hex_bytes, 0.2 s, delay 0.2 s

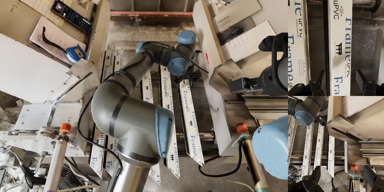R 305 458 368, -3 88 47, 100 1 3, 87. L 233 832 698, 16 99 0, 99 -16 2, 65. Camera 975, 1 80 60, 100 -2 0

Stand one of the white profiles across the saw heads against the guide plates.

80080080080080080000080380083F80080080041C
